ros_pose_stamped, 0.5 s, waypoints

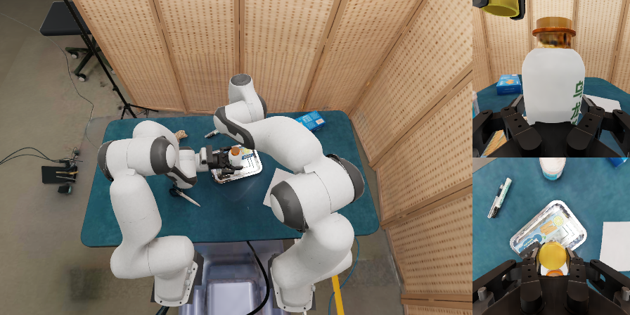R 537 -11 248, 0 0 -100, -37 -93 0, 38. L 474 -13 118, 14 -99 -3, -99 -14 2, 79. Camera -87 -29 1203, 46 3 -88, 4 -100 -1
right_pose: {position: {x: 0.5368, y: -0.0114, z: 0.2483}, orientation: {x: -0.982, y: 0.189, z: 0.000, w: 0.002}}
right_gripper: {position: 0.0375}
left_pose: {position: {x: 0.4740, y: -0.0135, z: 0.1176}, orientation: {x: 0.548, y: -0.466, z: 0.519, w: 0.462}}
left_gripper: {position: 0.0786}

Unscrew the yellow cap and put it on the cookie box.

right_pose: {position: {x: 0.5571, y: -0.0186, z: 0.1289}, orientation: {x: -0.984, y: 0.176, z: 0.004, w: 0.000}}
right_gripper: {position: 0.0000}
left_pose: {position: {x: 0.4492, y: 0.1032, z: 0.1258}, orientation: {x: 0.554, y: -0.526, z: 0.482, w: 0.429}}
left_gripper: {position: 0.0846}
